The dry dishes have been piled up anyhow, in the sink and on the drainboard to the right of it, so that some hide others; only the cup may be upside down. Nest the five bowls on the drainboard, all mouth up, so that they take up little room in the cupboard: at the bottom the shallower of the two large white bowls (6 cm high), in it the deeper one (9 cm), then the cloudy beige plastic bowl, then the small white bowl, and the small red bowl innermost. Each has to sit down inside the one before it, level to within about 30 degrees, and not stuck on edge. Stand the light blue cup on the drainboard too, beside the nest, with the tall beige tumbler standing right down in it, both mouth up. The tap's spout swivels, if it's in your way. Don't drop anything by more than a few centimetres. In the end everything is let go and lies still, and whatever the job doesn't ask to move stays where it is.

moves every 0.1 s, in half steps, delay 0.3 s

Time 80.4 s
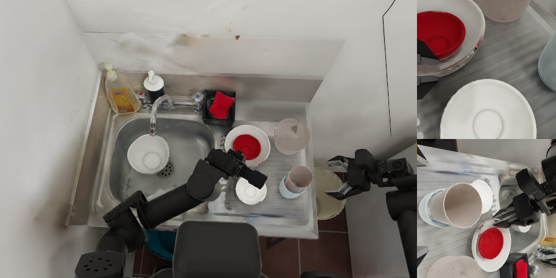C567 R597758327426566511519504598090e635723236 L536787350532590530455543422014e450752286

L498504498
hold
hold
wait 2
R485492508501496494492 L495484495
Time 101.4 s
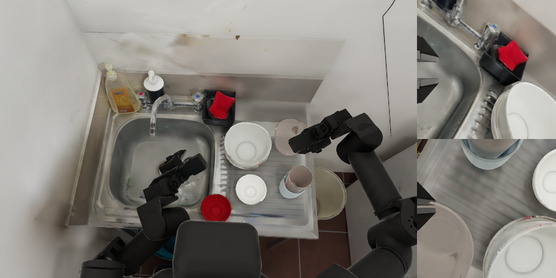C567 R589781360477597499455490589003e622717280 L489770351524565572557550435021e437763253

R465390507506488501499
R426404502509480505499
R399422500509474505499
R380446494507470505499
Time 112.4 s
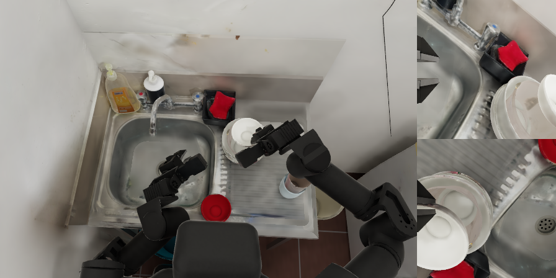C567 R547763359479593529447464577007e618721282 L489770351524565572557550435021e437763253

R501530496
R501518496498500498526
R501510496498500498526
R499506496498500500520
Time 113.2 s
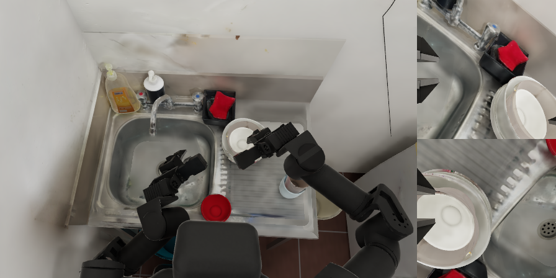C567 R546771360478593529447464577030e617723282 L489770351524565572557550435021e437763253

R502504498
R502504498
R502504498
R502504498
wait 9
R503486494
R509468489
R501458465502490502500
R497458446505482503500
R482494414503470506500
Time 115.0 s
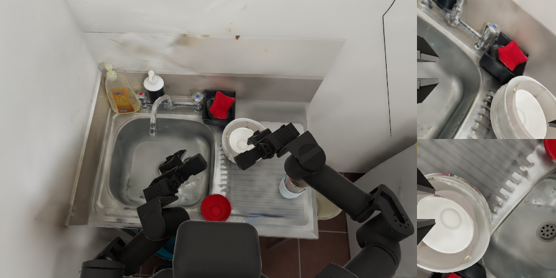C567 R547771358479594527447466578031e618723281 L489770351524565572557550435021e437763253

R467526394503462508500
R461544380501458508500
R463544378501456508500e525512444
R465542382501458508500e519512449
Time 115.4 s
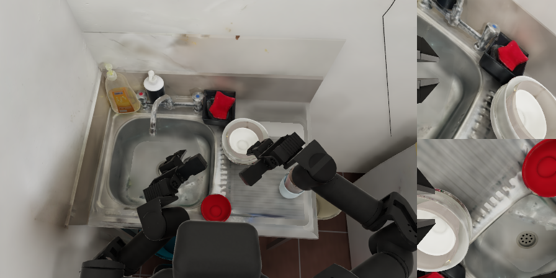C567 R544767345471593525437462567031e624721275 L489770351524565572557550435021e437763253

R464542386501460508500
R471534405501466506500
R477528420501472506500
R485516450503482504500
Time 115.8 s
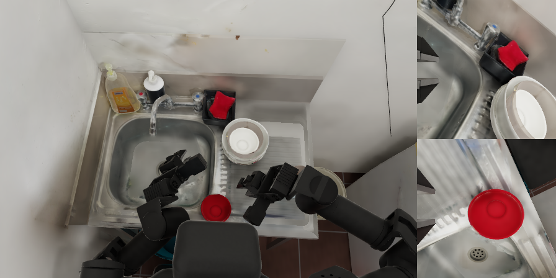C567 R536776321459590515421457544031e629722265 L489770351524565572557550435021e437763253

R489510467500488502500
R494502489500494502500
hold
R499498504
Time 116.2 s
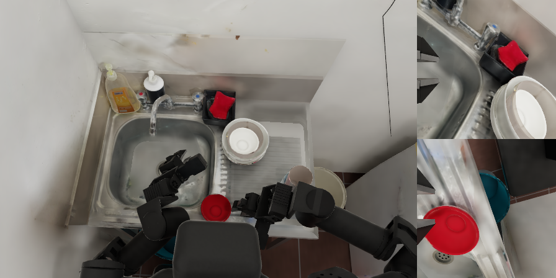C567 R532781307454589508416454530031e630723261 L489770351524565572557550435021e437763253

R498496502
R498496502
R498496502
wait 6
R492514503
R484530504496500503500
R478546501
R474558500
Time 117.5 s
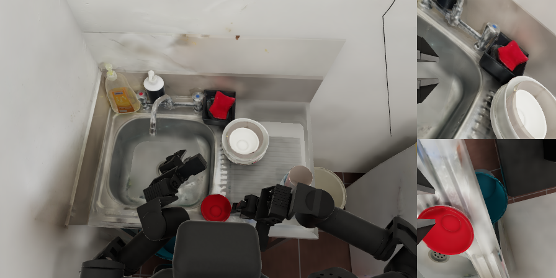C567 R531781306454588507416454529031e630723261 L489770351524565572557550435021e437763253

R475548495
R483536494
R494518497498500500469
R497510496498500500469
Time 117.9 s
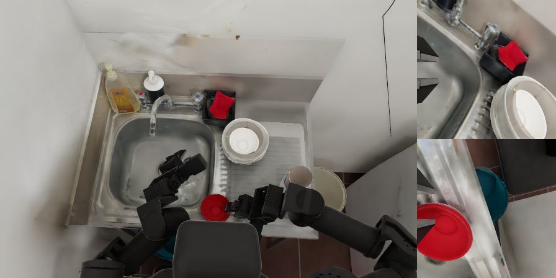C567 R527790307453588506417453529031e626728263 L489770351524565572557550435021e437763253

R499504496500500500481
R499504496498500498489
R501504494498500498489
R501504496498500500489
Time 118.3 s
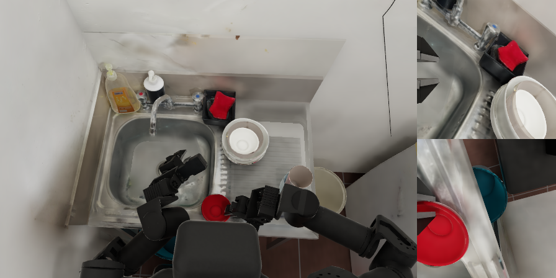C567 R525792307452588506417453529013e624730264 L489770351524565572557550435021e437763253

R502504498
R502504498
R502502498
R502502498
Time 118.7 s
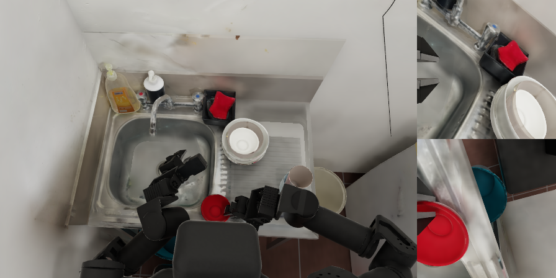C567 R525793307452588506417453529013e624730264 L489770351524565572557550435021e437763253

R502502498
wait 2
R505474509502506500490
R509444521504514499490
R512410543508520503490
R514390557509524505490
R523390582511526505490
R527398595513526504490
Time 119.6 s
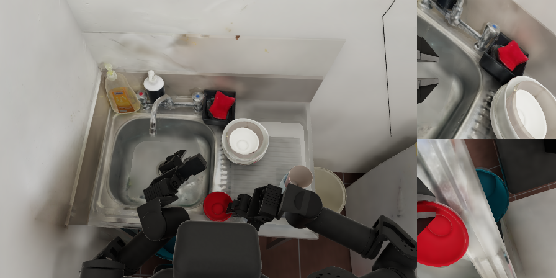C567 R527787309454588509419454536013e626728263 L489770351524565572557550435021e437763253

R536418612513530504490e494496517
R539434624513530504490e487506522
R540458630511534507490
R541470632511536505490
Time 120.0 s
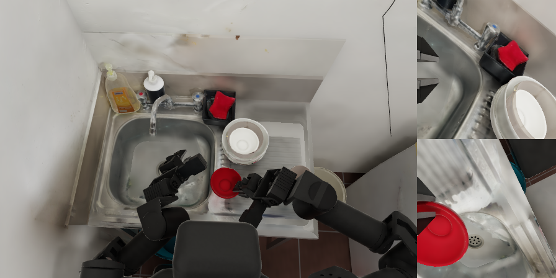C567 R533768325455587522428451548013e628724265 L489770351524565572557550435021e437763253

R536482614511530505490
R528488597511526505490
R519490566508518503490
R508490543506510503490
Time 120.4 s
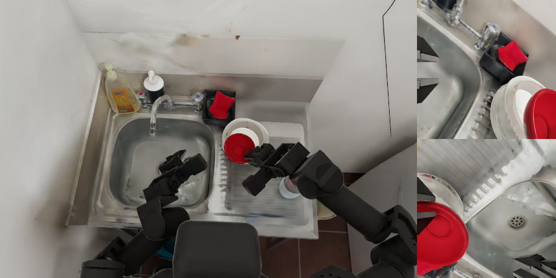C567 R542763349461584536442446561013e625725269 L489770351524565572557550435021e437763253

R501488524504504501490e489510506
R498488512e492510503
R493488505
R497492505
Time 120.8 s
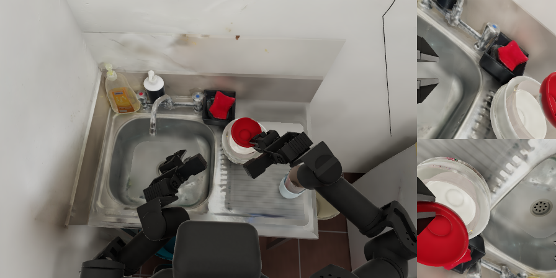C567 R546763360465583543450444566013e622727272 L489770351524565572557550435021e437763253

R497490505
R497490505
R497492505
R496494503
R498496502
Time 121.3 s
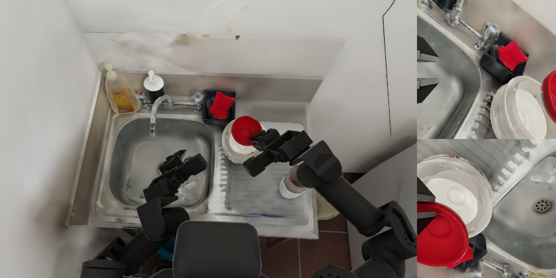C567 R546762361465583544450444566013e621728272 L489770351524565572557550435021e437763253

R498496502
hold
hold
hold
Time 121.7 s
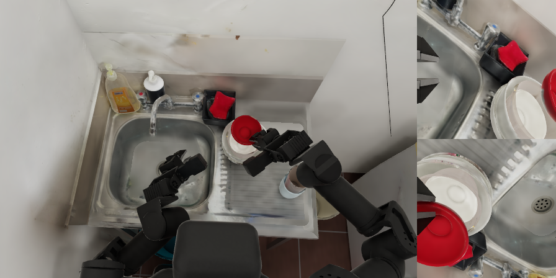C567 R546762361464582544450443565013e621728273 L489770351524565572557550435021e437763253

hold
R500502500495500497490
R500504500491500493490
R500510502482500488490
R502514502475502483490
R501514504473500484490
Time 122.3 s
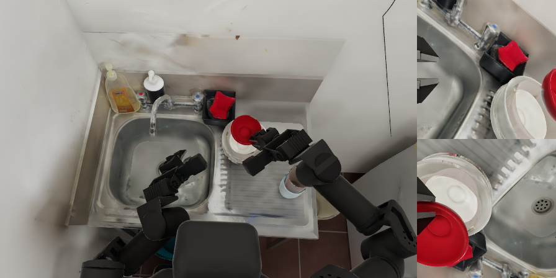C567 R546762361465584543449445566013e620728274 L489770351524565572557550435021e437763253

R499516506475500483490
R501522506484500488490
R498528502491500495490
R502528498494500497490
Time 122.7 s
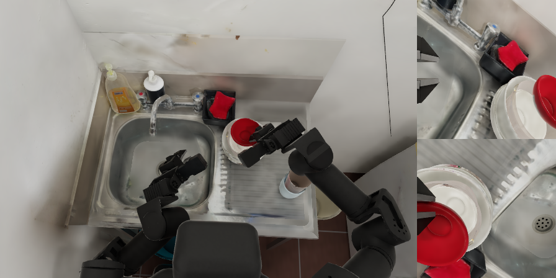C567 R546765361475593528444463574013e615727281 L489770351524565572557550435021e437763253

R500524498
R500516498498500498516
R501510496498500498516
R501506496498500500513
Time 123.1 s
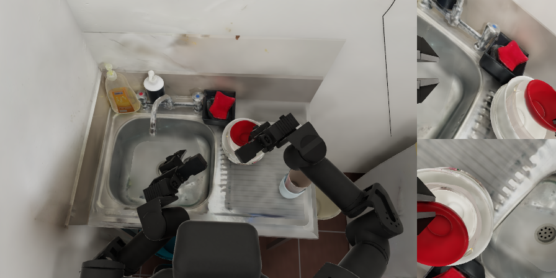C567 R546769362479595523443469576013e612727284 L489770351524565572557550435021e437763253

R501504496
R501504496
R501504496
R502504498
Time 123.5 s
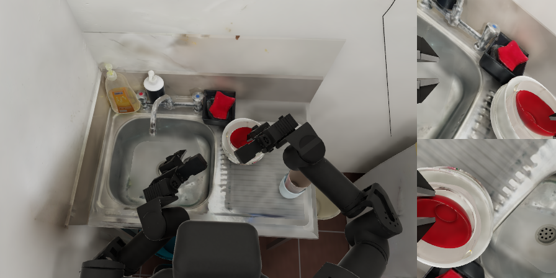C567 R546770362479595523443469576027e612727284 L489770351524565572557550435021e437763253

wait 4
R503486495
R505470493
R521446493502500500513
R536430495502500500513
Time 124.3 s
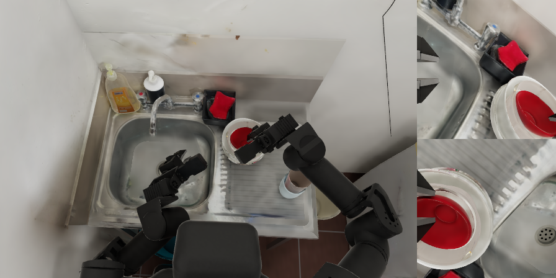C567 R546770362479595522443470576027e612727284 L489770351524565572557550435021e437763253

R547430502504502499519
R547438504504500499513
R535456503502500500511
R523470505502502500506e520470497
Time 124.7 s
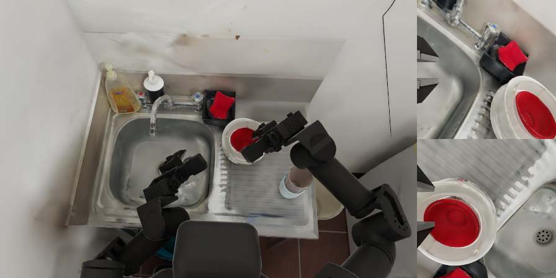C567 R551761360479596521443471577040e616724283 L489770351524565572557550435021e437763253

R510484503e514476498
R506490503
R498496502
hold
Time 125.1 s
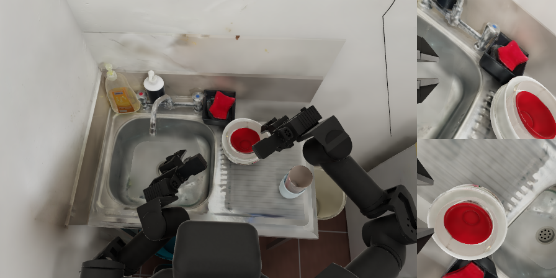C567 R558754360479595521443471577053e620719282 L489770351524565572557550435021e437763253

hold
hold
hold
hold
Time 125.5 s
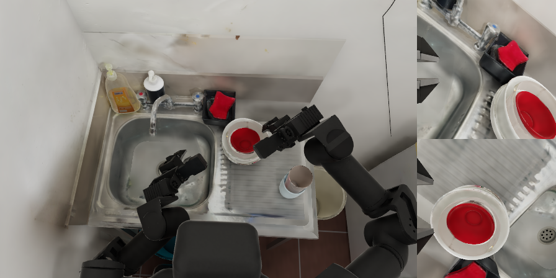C567 R558753360480596522443471577054e621718282 L489770351524565572557550435021e437763253

hold
hold
hold
hold
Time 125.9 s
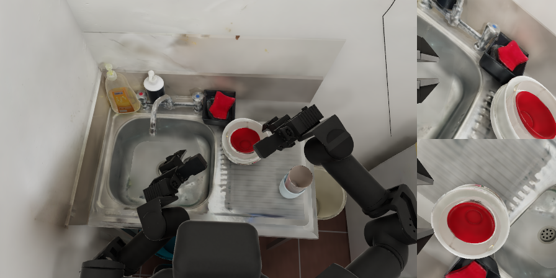C567 R558753360480595522443470577054e621718282 L489770351524565572557550435021e437763253

hold
hold
hold
hold
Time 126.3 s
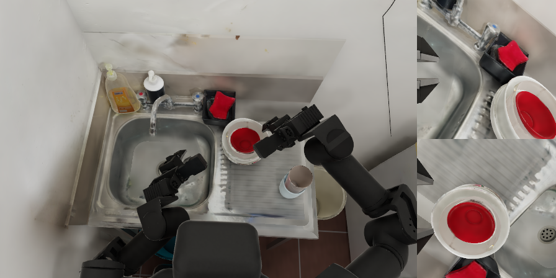C567 R558753360480595522443470577054e621718282 L489770351524565572557550435021e437763253

hold
hold
hold
hold
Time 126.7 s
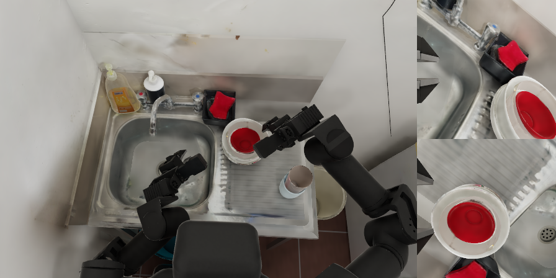C567 R558753360480595522443470577054e621718282 L489770351524565572557550435021e437763253

done
